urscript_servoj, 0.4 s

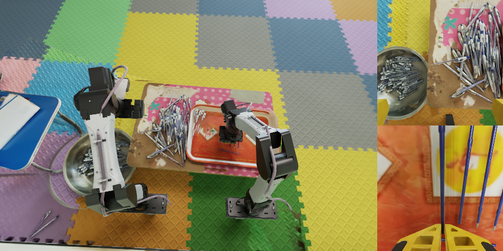R joints 18 101 62 -50 0 22, 290 -136 37, 2 1 -100, -7 -100 -1, 2. L joints 13 76 98 -84 7 12, 273 274 317, 48 -1 -88, -1 -100 1, 94. Camera -132 35 984, 46 1 -89, 4 -100 1
servoj([0.3060, 1.7609, 1.0795, -0.8649, 0.0061, 0.3758]) # right
rq_move(250) # right
servoj([0.2333, 1.3334, 1.7064, -1.4597, 0.1305, 0.2150]) # left
rq_move(0) # left

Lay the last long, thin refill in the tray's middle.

servoj([0.3139, 1.8171, 1.0614, -0.8346, 0.0027, 0.3830]) # right
rq_move(254) # right
